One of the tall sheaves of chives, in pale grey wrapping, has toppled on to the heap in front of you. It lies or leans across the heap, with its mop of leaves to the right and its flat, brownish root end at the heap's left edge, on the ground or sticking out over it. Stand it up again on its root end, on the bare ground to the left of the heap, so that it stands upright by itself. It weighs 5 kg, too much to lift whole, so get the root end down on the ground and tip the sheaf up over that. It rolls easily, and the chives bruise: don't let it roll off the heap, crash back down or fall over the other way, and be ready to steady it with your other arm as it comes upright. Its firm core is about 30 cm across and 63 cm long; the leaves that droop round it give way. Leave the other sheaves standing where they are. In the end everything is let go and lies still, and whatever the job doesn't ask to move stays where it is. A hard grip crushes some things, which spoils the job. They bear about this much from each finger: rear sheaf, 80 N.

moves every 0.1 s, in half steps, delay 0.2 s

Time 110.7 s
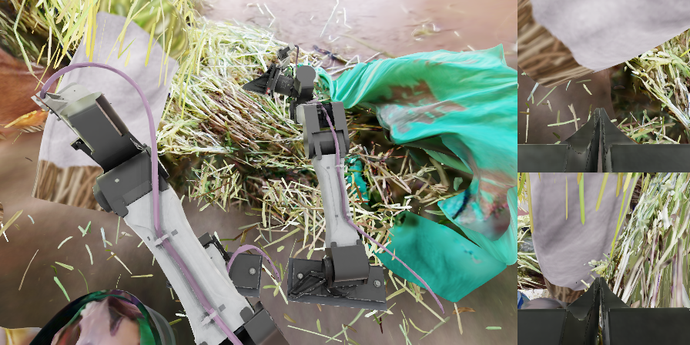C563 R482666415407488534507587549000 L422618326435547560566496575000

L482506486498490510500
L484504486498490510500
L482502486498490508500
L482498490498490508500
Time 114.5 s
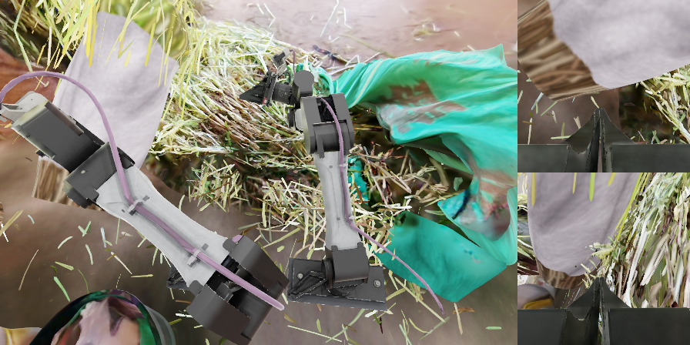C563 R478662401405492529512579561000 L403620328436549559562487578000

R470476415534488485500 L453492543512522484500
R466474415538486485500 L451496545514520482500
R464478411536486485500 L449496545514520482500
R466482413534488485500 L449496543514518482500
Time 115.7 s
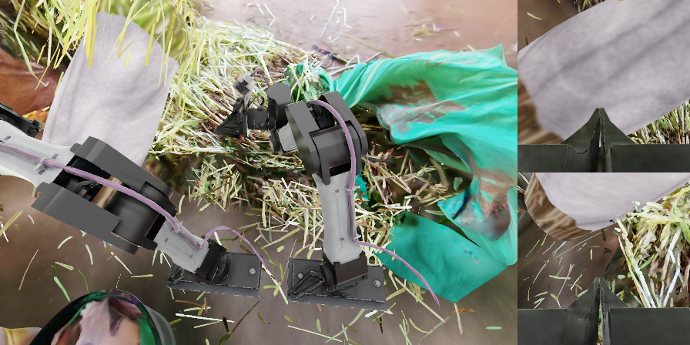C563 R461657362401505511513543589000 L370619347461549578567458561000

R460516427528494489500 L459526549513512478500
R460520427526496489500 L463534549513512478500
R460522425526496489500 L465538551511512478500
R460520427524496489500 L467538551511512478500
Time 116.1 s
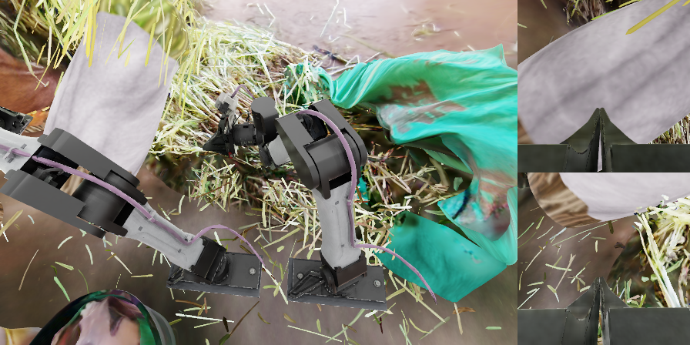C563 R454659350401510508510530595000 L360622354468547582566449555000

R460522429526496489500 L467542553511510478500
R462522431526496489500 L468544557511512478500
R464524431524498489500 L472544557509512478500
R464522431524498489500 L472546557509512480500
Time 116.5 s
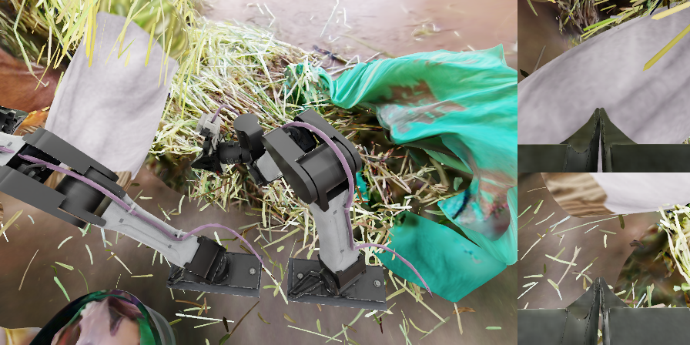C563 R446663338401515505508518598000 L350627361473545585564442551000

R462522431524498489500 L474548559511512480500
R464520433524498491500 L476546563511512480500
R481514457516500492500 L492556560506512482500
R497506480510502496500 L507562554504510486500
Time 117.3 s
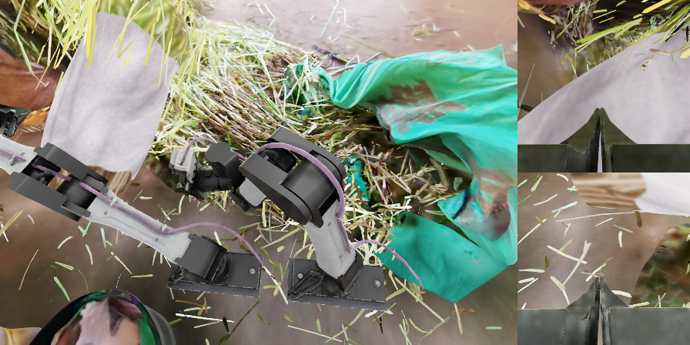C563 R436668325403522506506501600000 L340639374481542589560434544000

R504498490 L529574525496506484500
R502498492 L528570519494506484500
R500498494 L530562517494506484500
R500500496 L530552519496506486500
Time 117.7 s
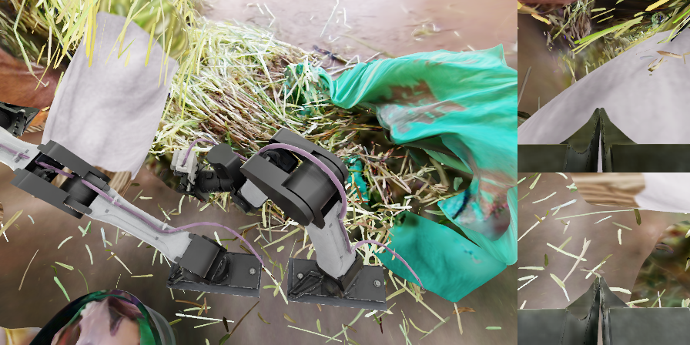C563 R438668324403522506507501600000 L341644376482542589560433543000

L532558519494506484500
L532558519494506484500
L532556517494506486500
L532562517494506484500
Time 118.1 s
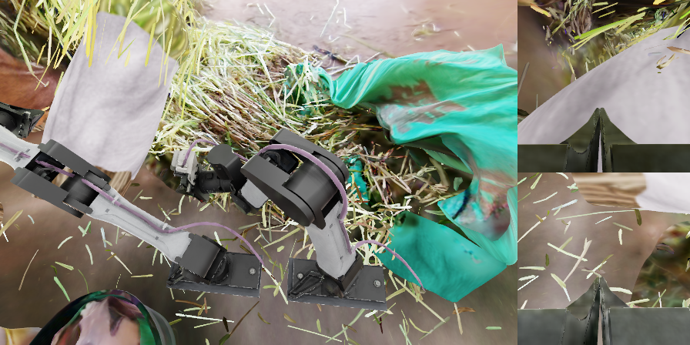C563 R438668324403522506506501600000 L342646377483542589560432543000

L530560515494506484500
L526550515496506488500
L526548513496504488500
L526548513496504488500
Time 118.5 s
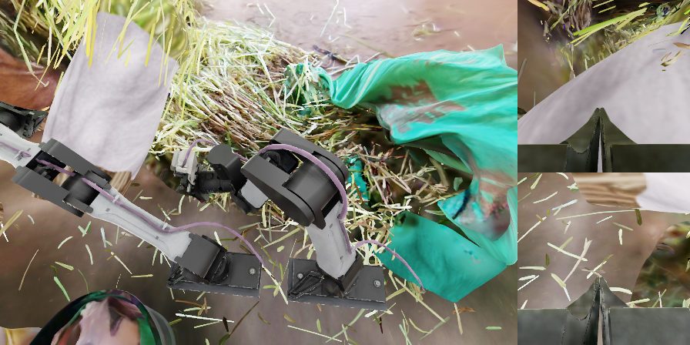C563 R438668324403522506506501600000 L342648378484543589559432543000

L528544513496504486500
L524532513496506490500
L520526511498504492500
L514522506498504494500
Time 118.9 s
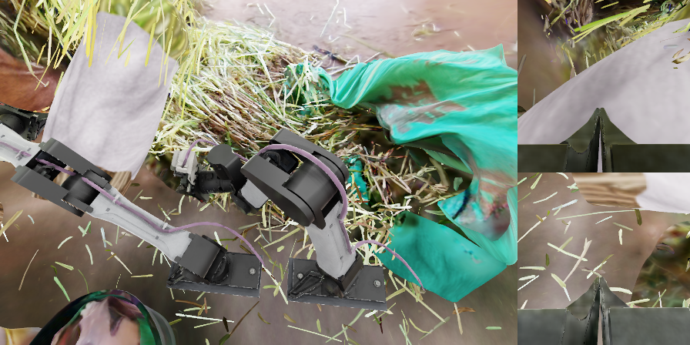C563 R438668324403522506506501600000 L344651379486544589557431544000

L508518502
L508516500
L508516500
L506514500
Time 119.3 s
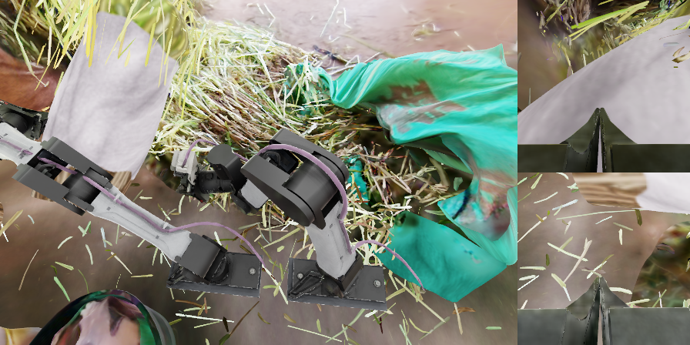C563 R438668324403522506506501600000 L345652379487544589557430543000

L506514500
L506514500
L504512502
L504512500
L504510502
L528526509502506494500
L554542515504512492500
L558546514500510488500
L574548514493514480500
L592550512489518472500
L600544505485520472500
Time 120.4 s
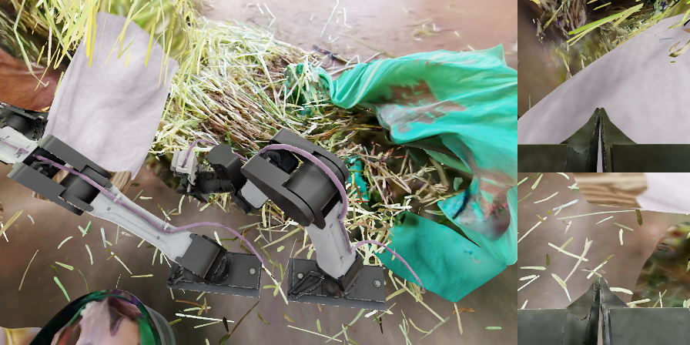C563 R438668324403522506506501600000 L345652379486540591561431540000

L606532499483522472500
L612528493483524470500
L612530491481524471500
L612532489481524473500
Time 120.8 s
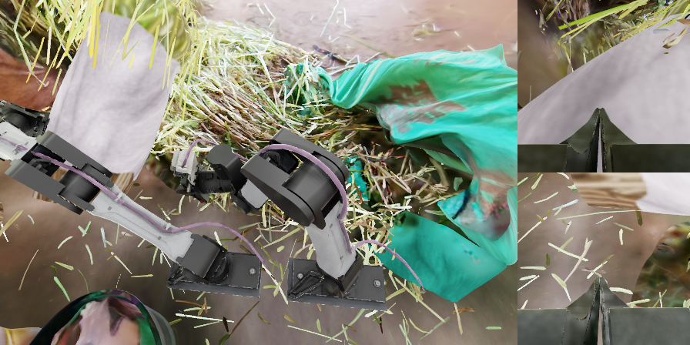C563 R438668324403522506506501600000 L349649377486546588559433544000

L608534489479524475500
L606538489479522477500
L600540491479520479500
L590546496481518479500
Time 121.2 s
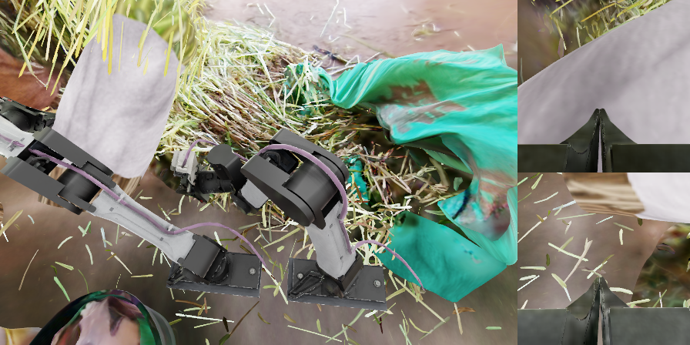C563 R438668324403522506506501600000 L356645372492552585559434546000

L596544493481518475500
L598544491481518471500
L602542487481516469500
L598544489483516468500
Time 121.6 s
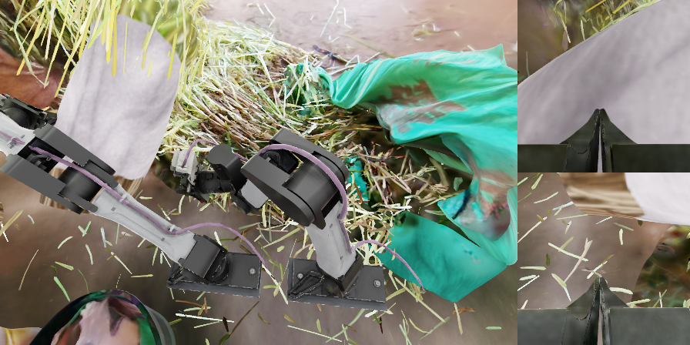C563 R438668324403522506506501600000 L358644371491556582563439548000

L596548491485514468500
L594550490485514468500
L596550491483514466500
L596550491483514466500
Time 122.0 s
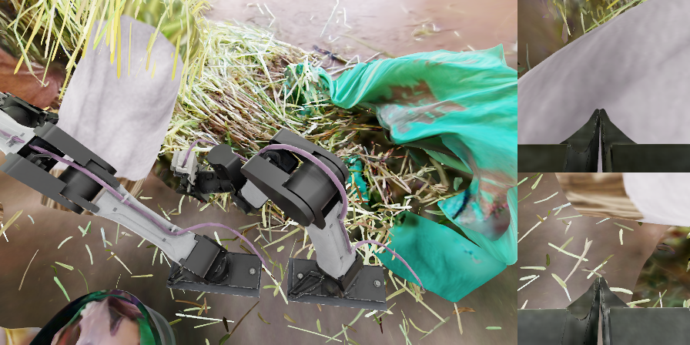C563 R438668324403522506506501600000 L361642369492558581564441549000

L596552491483514466500
L592554494483512466500
L586556496485512466500
L584558498485512466500
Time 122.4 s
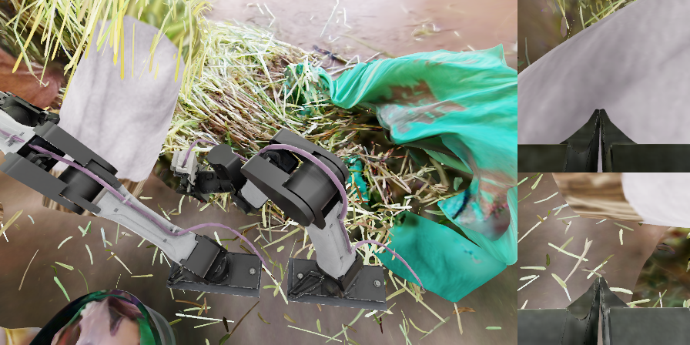C563 R438668324403522506506501600000 L363641368493559580564441549000

L584558500485512468500
L584558500485512468500
L584558500485510466500
L584558500485510466500
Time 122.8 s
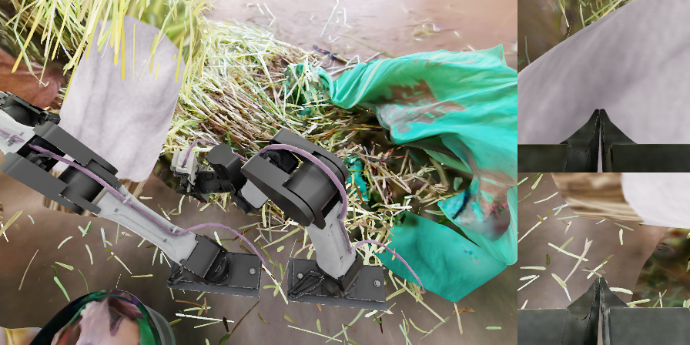C563 R438668324403522506506501600000 L363641368493560580565442549000

L584558500485510466500
L594560498483510464500
L604560495479510461500
L620558487475514461500
L631554479471516461500
L641552474471518461500
L643554476471520463500
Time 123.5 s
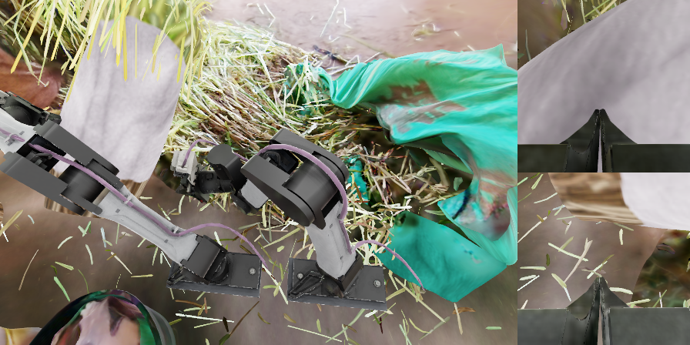C563 R438668324403522506506501600000 L366640365493563577564443552000

L641558478473522465500
L635564480475522467500
L629570477475520469500
L625574477475520469500
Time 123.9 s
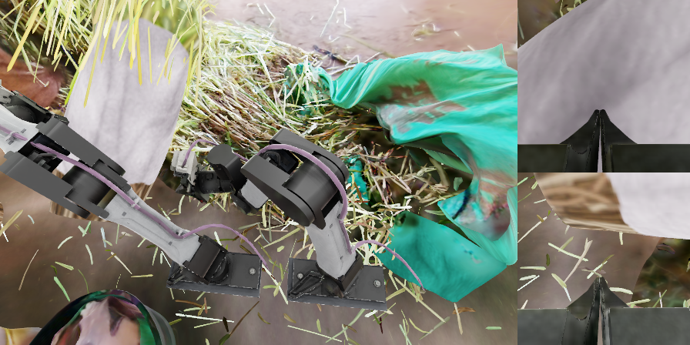C563 R438668324403522506506501600000 L376636360497566575565444552000

L611580481475516469500
L598586483473516469500
L584590482473514473500
L576592484471512477500
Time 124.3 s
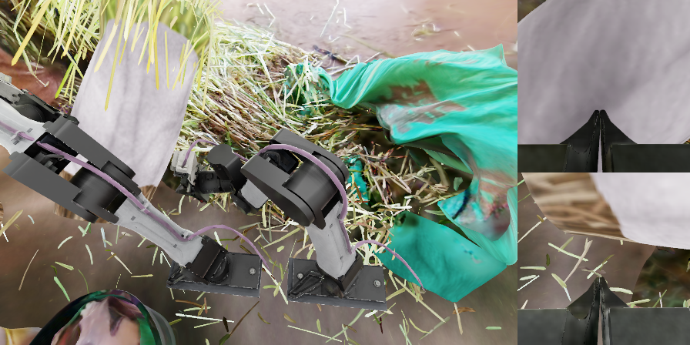C563 R438668324403522506506501600000 L385633357503566575566442549000

L566594486470512481500
L562596486470510483500
L565594482468510481500
L569594478468510481500
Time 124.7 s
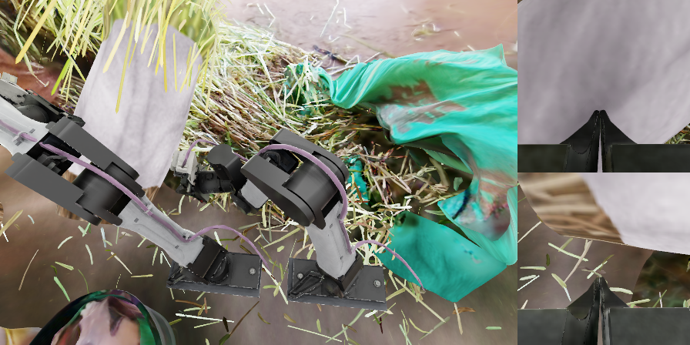C563 R438668324403522506506501600000 L388632357505566575567442546000

L573592476467510479500
L573594476467510479500
L571594478467508475500
L569594476467506473500
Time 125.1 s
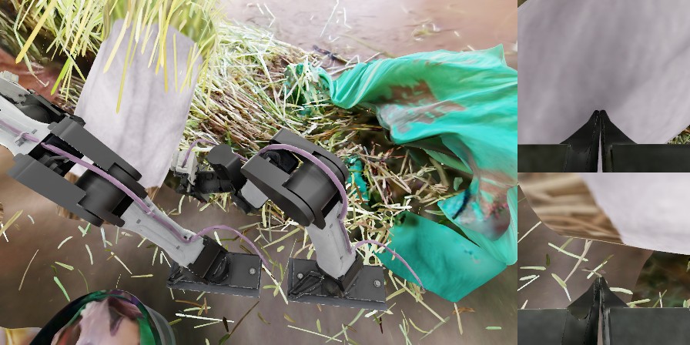C563 R438668324403522506506501600000 L389632356504566575570444545000

L569594478467506473500
L569594478467506471500
L569596478467506471500
L569594478467506471500
L569594478467504471500
L569594478467504471500
R486524496508500500500 L569594478467504471500
R474550491514502502500 L569594478467504471500
R466584487516504498500 L569596478467504471500
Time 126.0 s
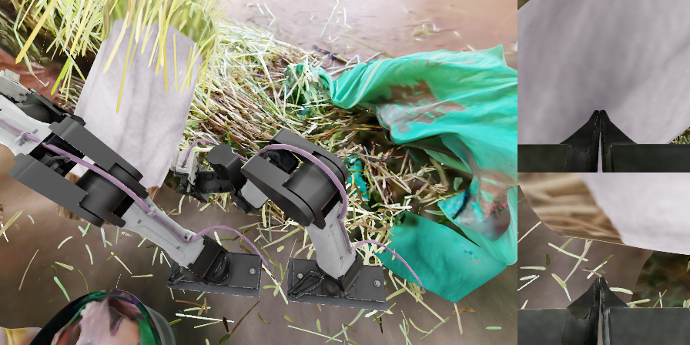C563 R437667324402520506506499600000 L389632356504566575571445545000

R466606491514510492500 L569596478467504471500
R458594505516512494500 L569594478467504471500
R449574519518512496500 L569596478467504471500
R461548523514512498500 L569596478467504471500
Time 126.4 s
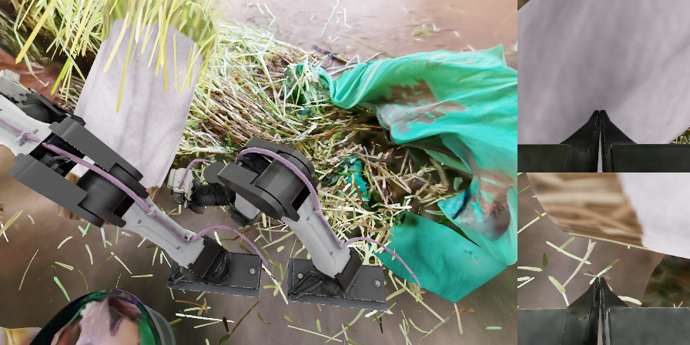C563 R431680319402519506504491600000 L389632356503566575571445545000

R461532527510510498500 L569594478467504471500
R457524529508508500500 L569594478465504471500
R455524527506506500500 L569594478467504471500
R451526527504506498500 L569594478467504471500
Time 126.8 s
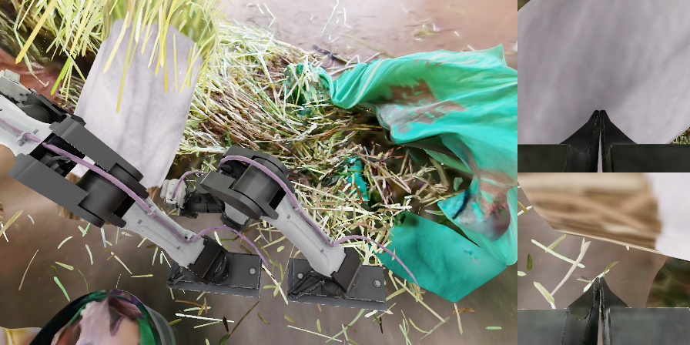C563 R426685320402518509506486599000 L389632356503566575571445545000

R447522529506508500500 L569594478467506469500
R443516531506508500500 L569594478467506469500
R439512532508510502500 L569594478467504469500
R435508534508510502500 L569594478467504469500
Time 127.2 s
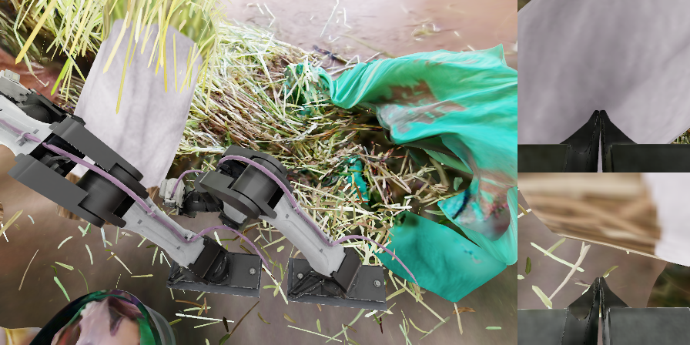C563 R425685320402517507504486599000 L388632356503566575571446545000

R431506536510512504500 L571594478467504469500
R500500500500500500500 L571594478467504469500
R500500500 L571594476465504469500
R508502496 L571594476465504467500
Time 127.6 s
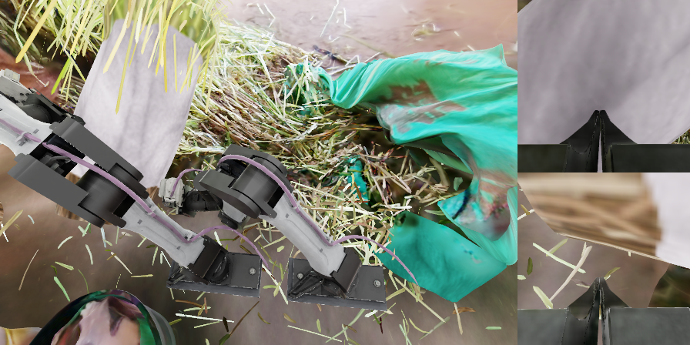C563 R424685320402517505503487599000 L388632357503565576572446544000

R508500498 L569594476467504469500
R506500498 L569594476467504469500
R502494502 L569596478467504469500
R500492504 L569596478467504469500
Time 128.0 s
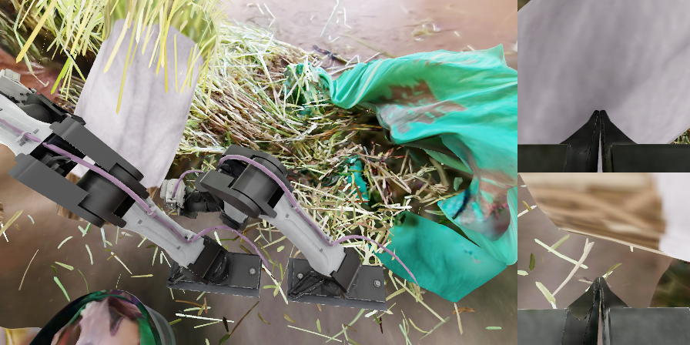C563 R426686319402519505503487599000 L389632356503566575571446544000

R498492504 L569596476467504469500
R498492504 L569596476467504469500
R498490504510494494500 L569596478467504469500
R496490500520488489500 L569596478467504469500
R492482500532482487500 L569596476467504469500
R488476500538478489500 L569596476467504469500
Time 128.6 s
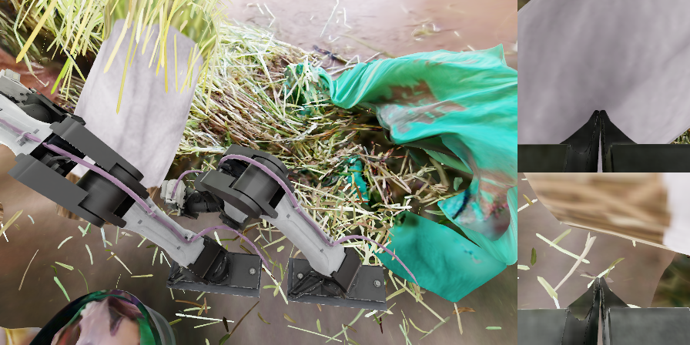C563 R427687319403525504501486599000 L389632356503566575571446544000

R482474502540474489500 L569596478467504469500
R478470503542472491500 L569594478467504469500
R472466505542472493500 L569596476467504469500
R470466505544472493500 L569596478467504469500
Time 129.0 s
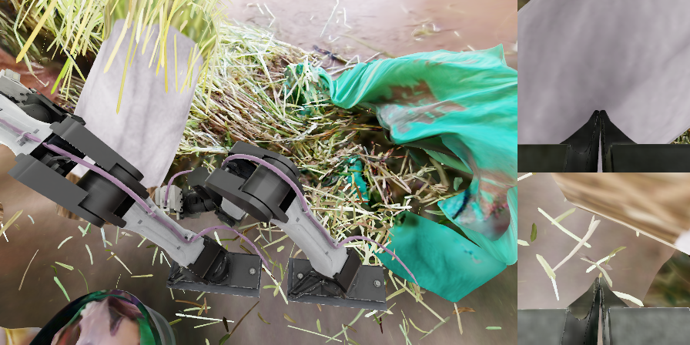C563 R428688318407537498488474596000 L389632356503566575571446544000

R466470507536476497500 L569594478467504469500
R464472511528482503500 L569596476467504469500
R464478515522488505500 L569594478467504469500
R466484513516490502500 L569596478467504469500
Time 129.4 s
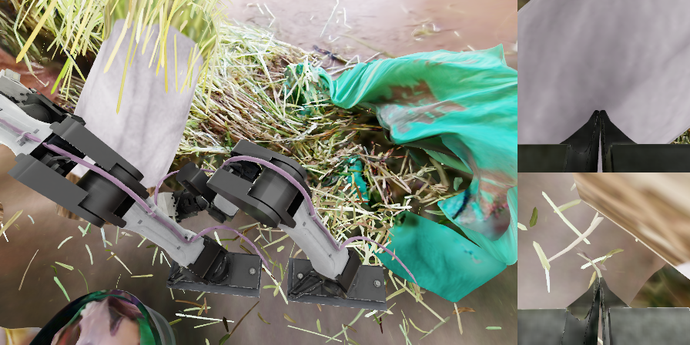C563 R425687317410544494474461588000 L389632356503566575571446544000

R468488511514490500500 L569594478467504469500
R500500500500500500500 L569596478467504469500
R500500500500500500500 L569596478467504469500
L569596478467504469500
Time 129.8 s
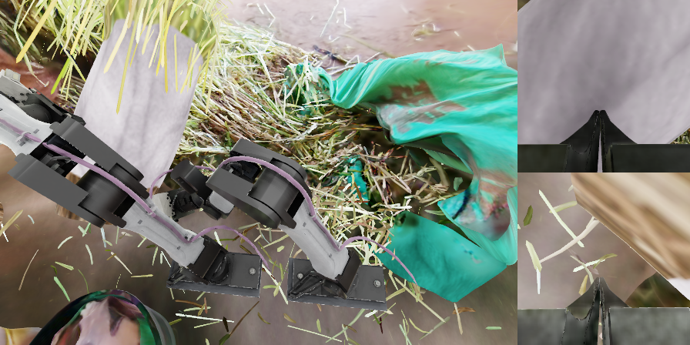C563 R424686318412546492471458586000 L389632356503566575571446544000

L569594478467504469500
L569596478467504469500
R486484506504500504500 L569596478467504469500
R476470511508500508500 L569594478467504469500
R464456517512498514500 L569594478467504469500
R453442521514498518500 L569594478467504469500
R443428527517498522500 L569594478467504469500
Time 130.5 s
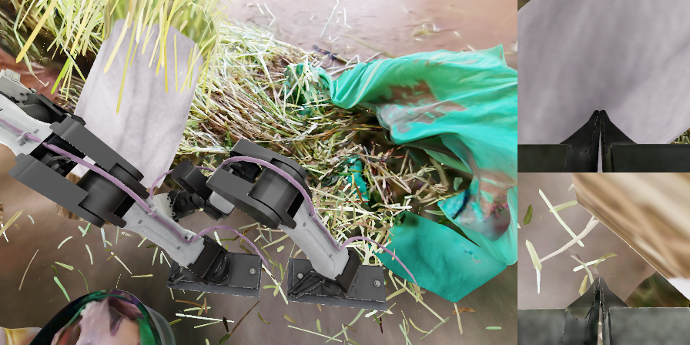C563 R424686318411546493471458586000 L389632356503566575571446544000

R433414530521496527500 L569596478467504469500
R423400536525496531500 L569594478467504469500
R413386542527494535500 L569594478467504469500
R415386540527496535500 L569596478467504469500
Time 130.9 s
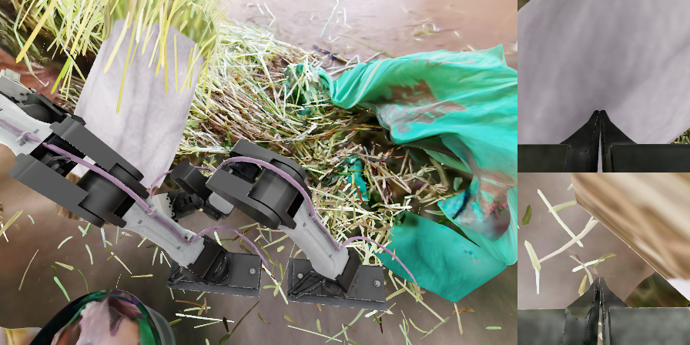C563 R424686318412546493471458586000 L389632356503566575571446544000

R415388540527496535500 L569594478467504469500
R417388540527496535500 L569594478467504469500
R417388540527496535500 L569594478467504469500
R417388540527496535500 L569596478467504469500
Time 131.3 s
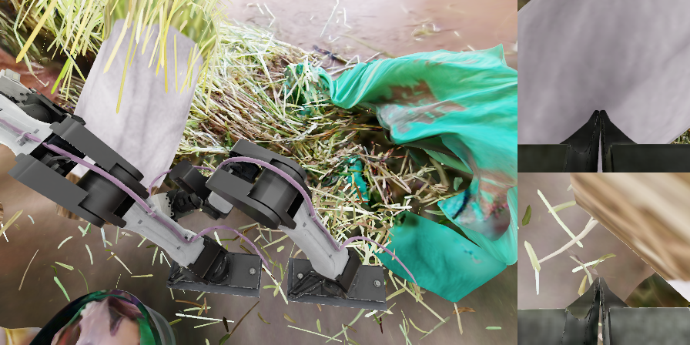C563 R424686318412547493471458586000 L388631356503566575572446544000

R417388540529496535500 L569594478467504469500
R417388540527496535500 L569594476467504469500
R417388540527496535500 L569594478467504469500
R417388540527496535500 L569596478467504469500
R417388540529496535500 L569596476467504469500
R417388540527496535500 L569594476467504469500
R417388540527496535500 L569594478467504469500
R417388540527496535500 L569596478467504469500
R417388540529496535500 L569596478467504469500
R417388540529496537500 L569594476467504469500
R417388540527496535500 L569594478467504469500
R417388540527496535500 L569596478467504469500
R417388540527496535500 L569594478467504469500
R417388540529496535500 L569596478467504469500
R417388540529496535500 L569594478467504469500
R417388540527496535500 L569594476467504467500
R500500500500500500500 L500500500500500500500
hold
R498494502 L506506498
R496494502 L506506498
R496494502 L504506498
R496494502 L504504498
R496494502 L504502498
R496494502 L502500496
R496494502 L502502496
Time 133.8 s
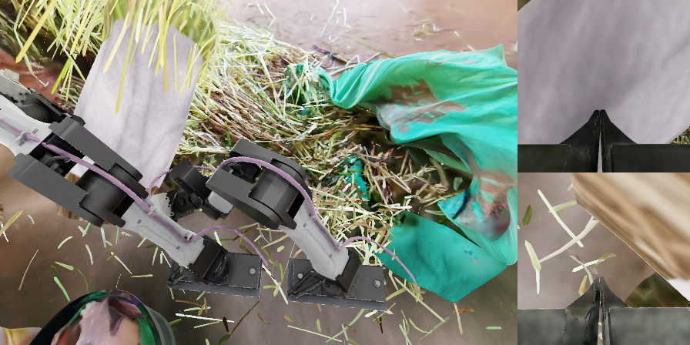C563 R424686318412547493471458586000 L388631356503566575571446544000

R496494502 L502502498
R496494502 L502502498
R496494502 L504502498
R494494504500506510500 L512506500496502496500
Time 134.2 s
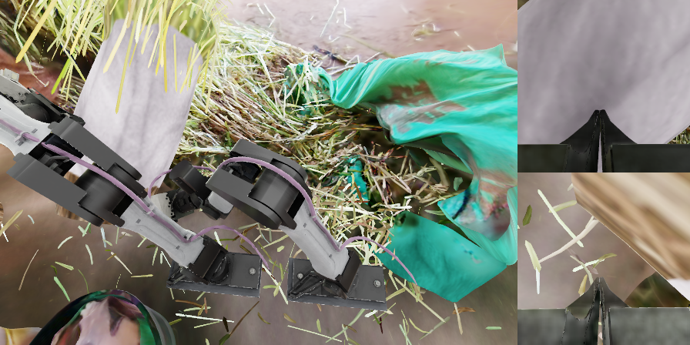C563 R424686318412547493471458586000 L388631356504566575571445544000

R492494504498512518500 L520512503496502492500
R490496504495516524500 L528518505496504490500
R486498504493518526500 L534522505494506488500
R484500506491520524500 L542528507494506484500
R484500506489520524500 L550534509492508482500
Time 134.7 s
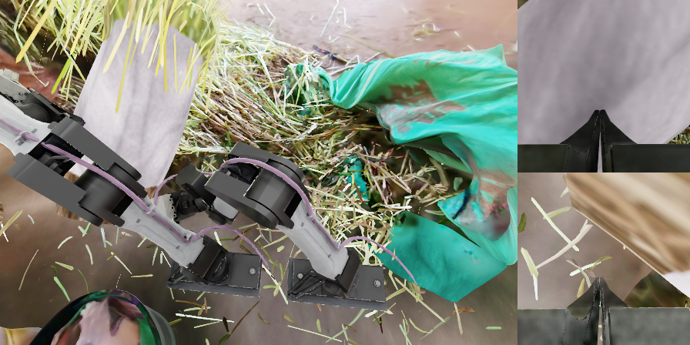C563 R424685318407536499482455587000 L388631356504566575571445544000

R482500506491522526500 L558538512493510480500
R482500506491522526500 L564542514493510476500
R470486515497518522500 L580554518491514470500
R459472527503514520500 L595560523489516466500
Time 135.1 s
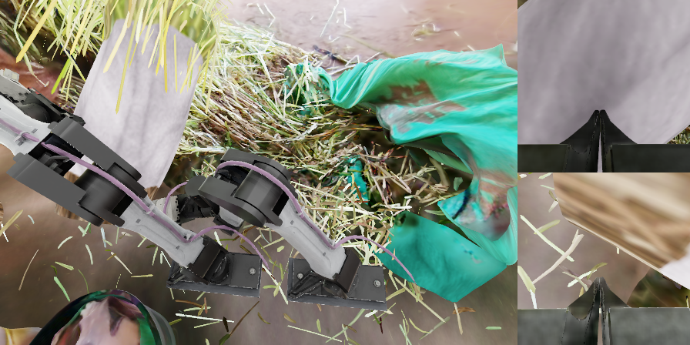C563 R424685318403524508496456590000 L388631357504565576571445544000

R449456537509512520500 L593560522489516466500
R439444546515512524500 L591558520489516466500
R433444550517512524500 L587558520487516466500
R432444556517514524500 L583560520487516468500
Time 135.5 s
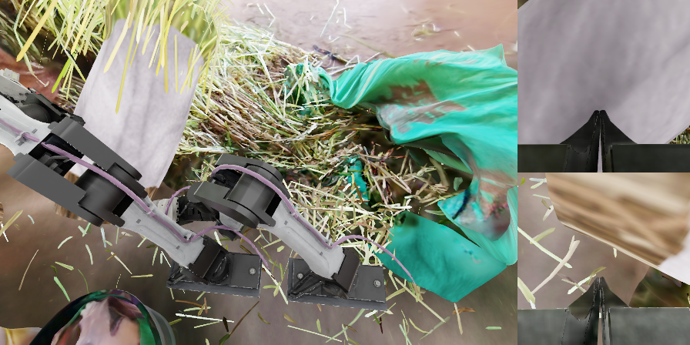C563 R422686318403521510501458591000 L388631357504565576571445543000

R430444558519514525500 L577562522485514468500
R428444560519514525500 L574564520485514468500
R430444558519512525500 L572566520483514468500
R435442554519510525500 L570566520483514468500
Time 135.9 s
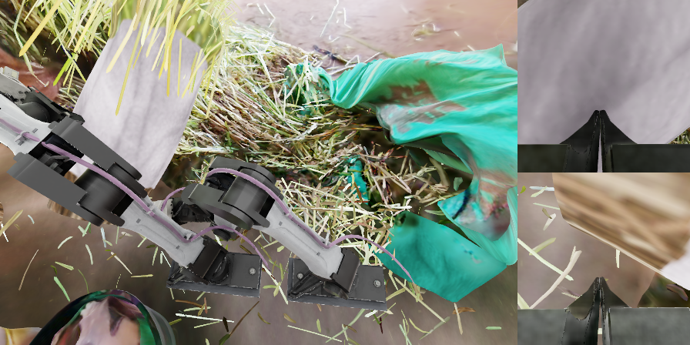C563 R417687317402519509500457590000 L388631358504564577572445542000

R433442552519510525500 L567566522485514468500
R431444554519510525500 L565566522485514470500
R433444552519510525500 L565566522485514472500
R435444552519510525500 L565566522485514472500
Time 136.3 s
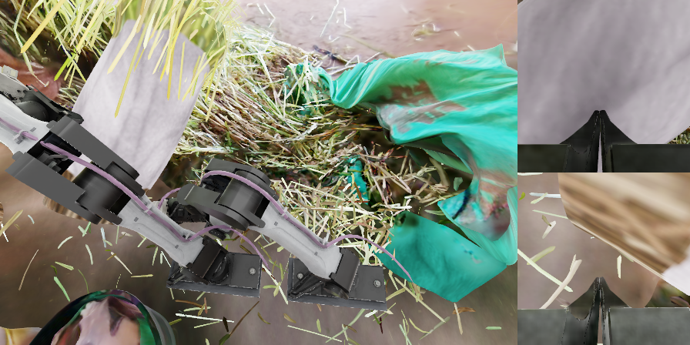C563 R414687317402517507499457590000 L387631358506564576572444542000

R433444552519510523500 L565568522485514472500
R429444552519510523500 L565568524485514472500
R425446550521510523500 L563568524485514472500
R500500500500500500500 L500500500500500500500
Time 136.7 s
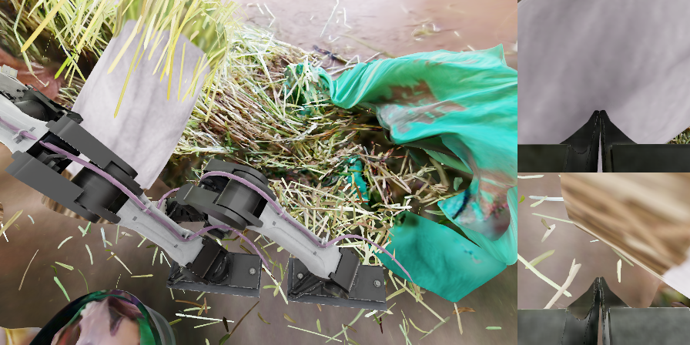C563 R413688317401516506498456590000 L387631359506564576572444541000

R500500500
R502500500 L506502500
L506502500
L506502502
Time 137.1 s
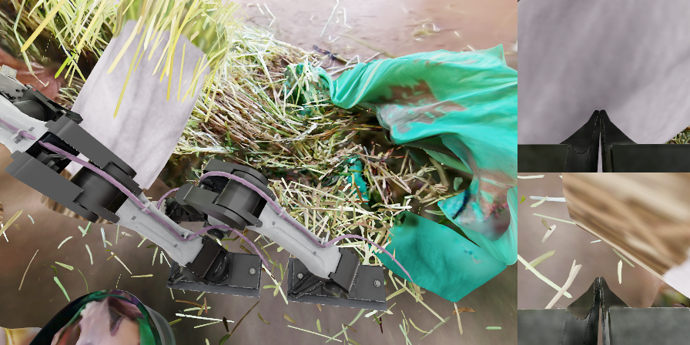C563 R413688317401516506498456590000 L387631359507564576572444541000

L506502502
L500470506506498504500
L494438512514494508500
L487422540522492513500
L482408566528490517500
L482402590532492519500
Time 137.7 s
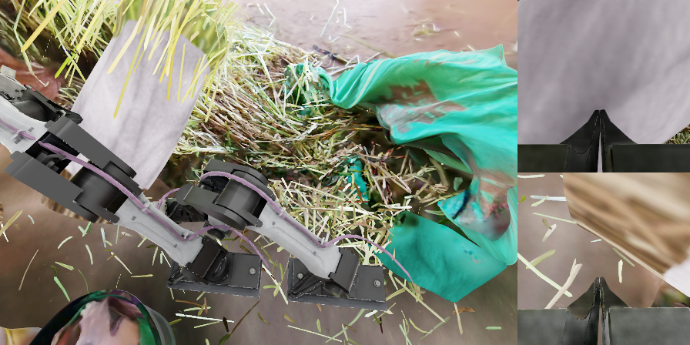C563 R413688317401516506498456590000 L386630359506564577570443542000

L488408592528492515500
L480426560522488513500
L475436555520486511500
L470434563520484515500
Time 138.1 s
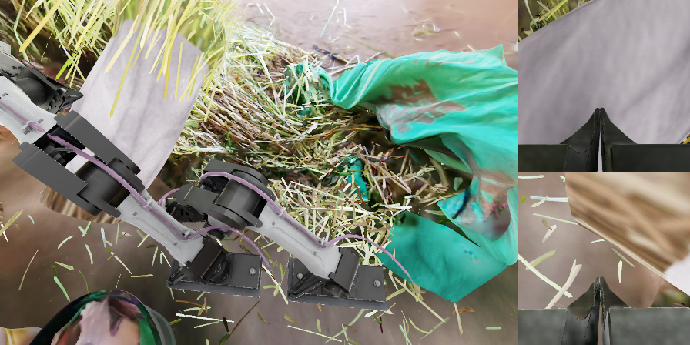C563 R413688317401516506498456590000 L385623374502553585574442534000

L473440553516486514500
L478444559512488516500
L474442567513488520500
L476444559513490520500
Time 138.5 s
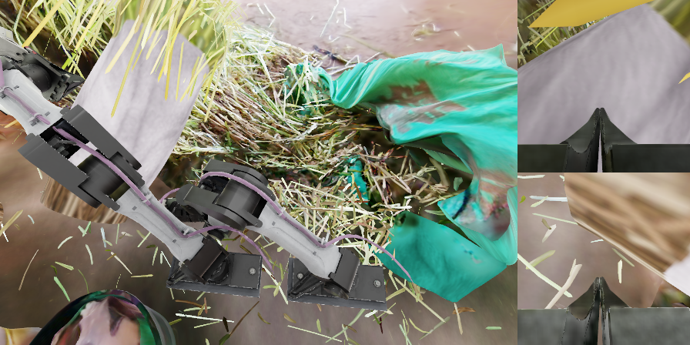C563 R413688317401516506498456590000 L384621383500549587574441533000

L495464552504496518500
L505478544495502520500
L505480536495502520500
L517484530500508516500
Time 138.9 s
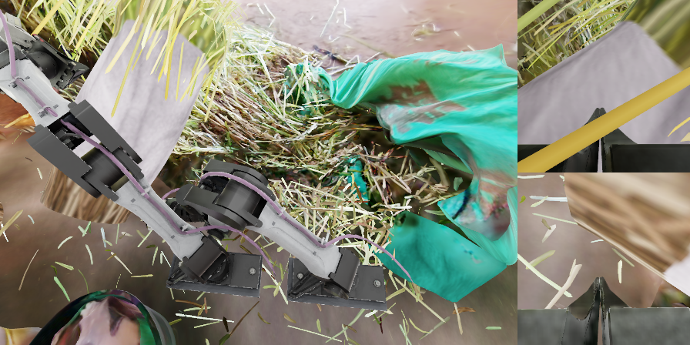C563 R413688317401516506499456590000 L385622393499549587576444532000

L531490525500510508500
L543496523500514504500
L553502527500516500500
L563506528498520496500
